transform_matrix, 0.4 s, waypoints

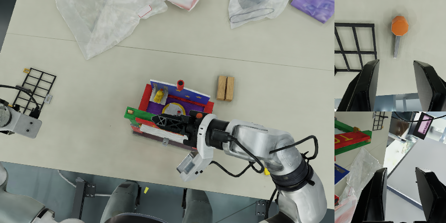R 255 15 298, 16 88 -44, -21 47 86, 29. L 228 422 50, 2 16 -99, -99 14 0, 35. Camera 141 -16 837, 24 4 -97, 17 -98 0
right matrix: -0.964 -0.215 0.155 0.255 0.038 0.467 0.884 0.015 -0.262 0.858 -0.442 0.298; gripper: 0.029
left matrix: -0.139 -0.990 0.024 0.228 -0.976 0.141 0.164 0.422 -0.166 -0.001 -0.986 0.050; gripper: 0.035

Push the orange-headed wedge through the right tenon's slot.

right matrix: -0.961 -0.228 0.154 0.255 0.034 0.459 0.888 0.015 -0.273 0.859 -0.433 0.301; gripper: 0.030
left matrix: -0.127 -0.992 0.021 0.225 -0.976 0.129 0.173 0.428 -0.175 0.001 -0.985 0.052
